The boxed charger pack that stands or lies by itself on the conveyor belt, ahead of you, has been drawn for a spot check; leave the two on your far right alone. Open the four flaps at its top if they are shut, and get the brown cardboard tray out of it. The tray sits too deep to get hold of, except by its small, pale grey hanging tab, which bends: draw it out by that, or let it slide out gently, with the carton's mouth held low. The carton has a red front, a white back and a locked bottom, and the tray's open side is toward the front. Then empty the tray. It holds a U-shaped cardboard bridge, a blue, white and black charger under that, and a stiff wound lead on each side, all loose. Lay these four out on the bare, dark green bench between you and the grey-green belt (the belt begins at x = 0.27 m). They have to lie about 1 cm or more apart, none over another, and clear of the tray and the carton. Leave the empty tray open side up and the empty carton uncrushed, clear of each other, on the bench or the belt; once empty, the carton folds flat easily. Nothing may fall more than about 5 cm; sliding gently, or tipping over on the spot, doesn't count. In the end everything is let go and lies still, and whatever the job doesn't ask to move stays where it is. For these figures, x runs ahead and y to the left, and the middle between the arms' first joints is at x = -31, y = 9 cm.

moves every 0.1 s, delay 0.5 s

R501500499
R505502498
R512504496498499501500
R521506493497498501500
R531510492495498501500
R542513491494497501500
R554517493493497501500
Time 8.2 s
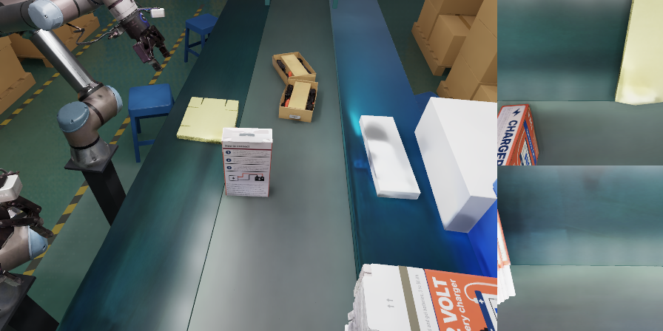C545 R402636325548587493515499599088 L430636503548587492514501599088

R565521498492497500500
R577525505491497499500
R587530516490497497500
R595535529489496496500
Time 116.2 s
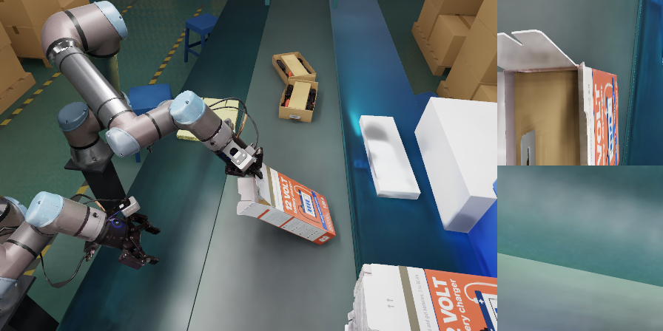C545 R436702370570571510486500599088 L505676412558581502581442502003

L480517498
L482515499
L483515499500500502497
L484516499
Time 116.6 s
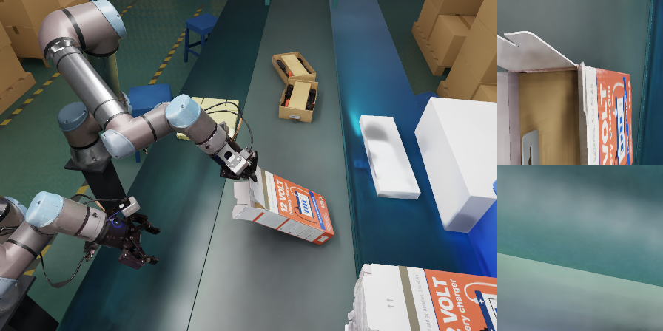C545 R436702370570571510486500599088 L501680412557582502582443502003

L484517499500500503497
L483518498
L483519498499500503497
L483520499
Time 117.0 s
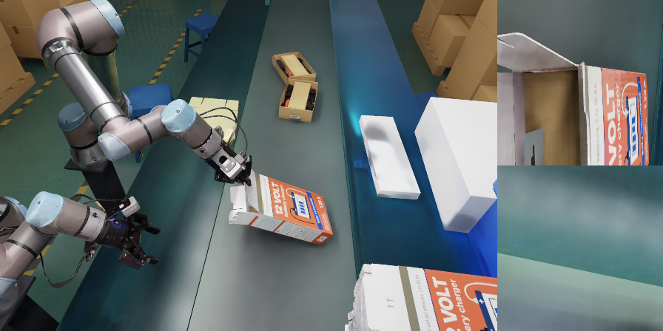C545 R436702370570571510486500599088 L497684412555583502583445502003

L485517499
L486518499499500502497
L486518499500500503497
L486520498
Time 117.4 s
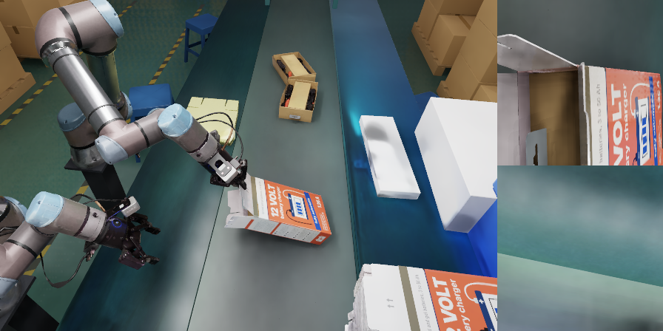C545 R436702370570571510486500599088 L493688412554584502584446502003

L486521498
L486522498500501503497
L486523499
L487521499
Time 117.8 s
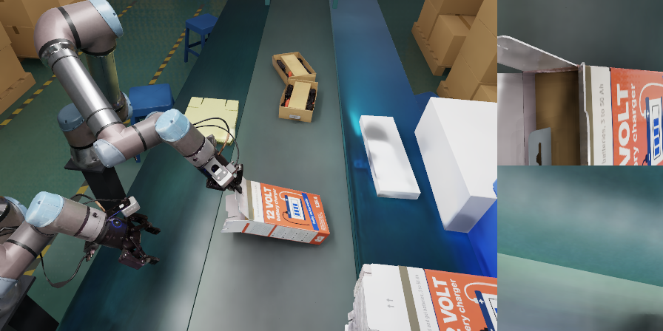C545 R436702370570571510486500599088 L490692412552585502585448502003

L488522499500500503497
L488522499
L488524499500500503497
L489523499
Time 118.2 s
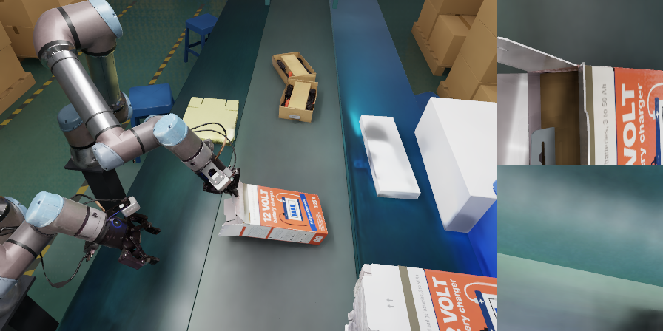C545 R436702370570571510486500599088 L487696412551586502586449502003

L489524499499500503497
L490524499
L490525499
L491525499500500503497
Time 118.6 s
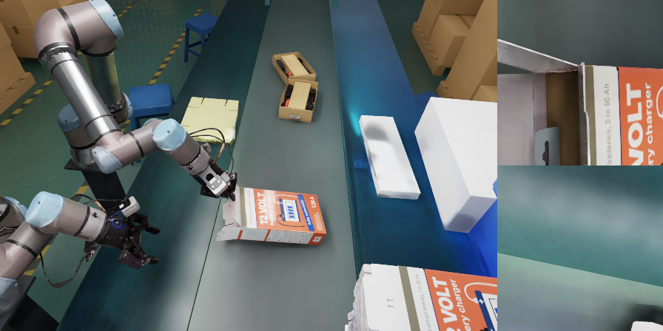C545 R436702370570571510486500599088 L485701412549587502587451502003

L491525499
L491526499500500503497
L493520499500500502529
L494515499500500502529
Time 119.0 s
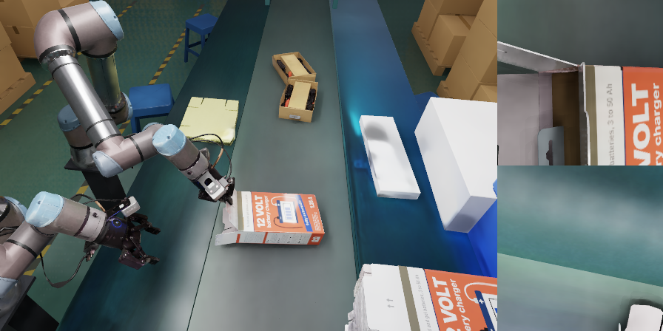C545 R436702370570571510486500599088 L483706411548588501588452502003

L496509499500500501529
L497506499500500501529
L497504500500501501518
L497504500
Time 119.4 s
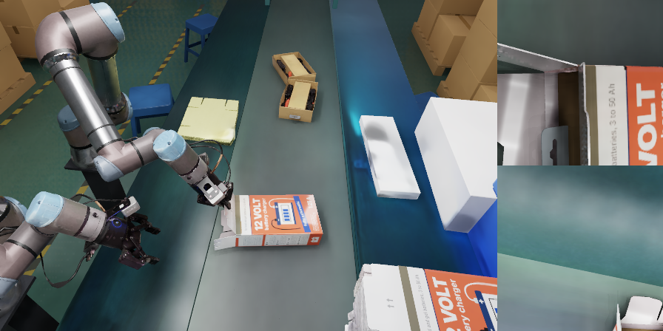C545 R436702370570571510486500599088 L481712411546589501589454502003

L498503500
L498502500
hold
hold
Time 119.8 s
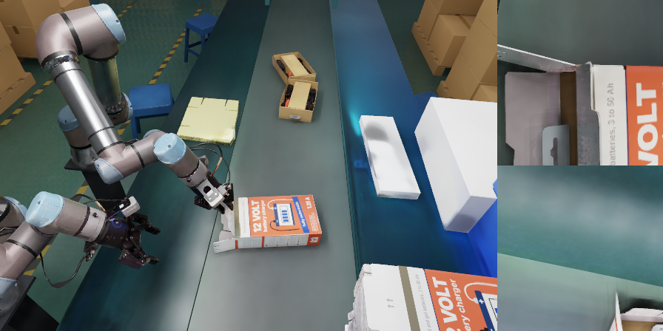C545 R436702370570571510486500599088 L480713411546589501589454503032

hold
hold
hold
L493479500500499500540
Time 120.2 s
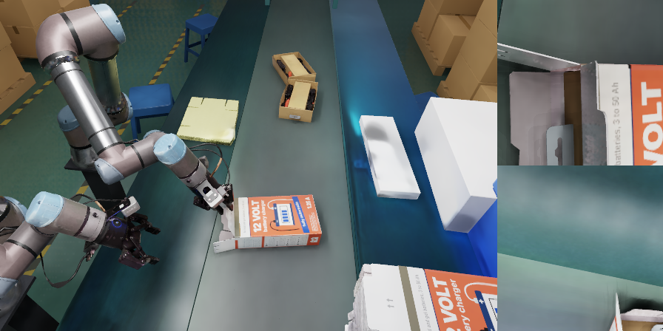C545 R436702370570571510486500599088 L480714411545589501589455502032

L485458499500499500540
L490436499500499500540
L499420499500500499540
L503435500500500499540
L504453501500500499529
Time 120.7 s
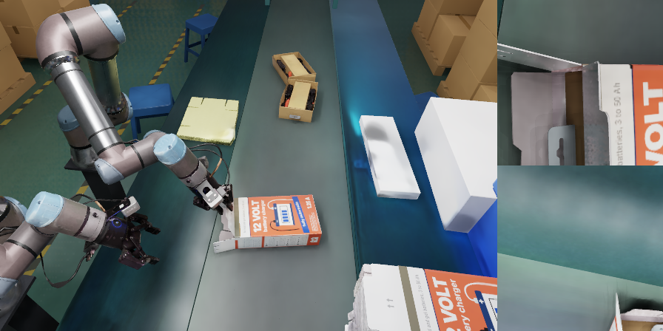C545 R436702370570571510486500599088 L480714411545589501589455502032

L503471501500500500515
L502484502500500500516
L502491501500500500505
L501495501
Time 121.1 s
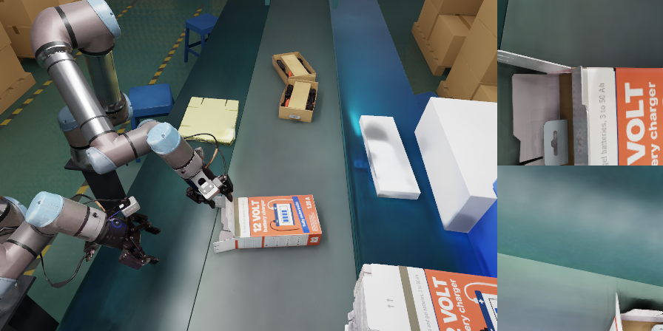C545 R436702370570571510486500599088 L478700411545589501589455502072

L501497501
hold
hold
hold
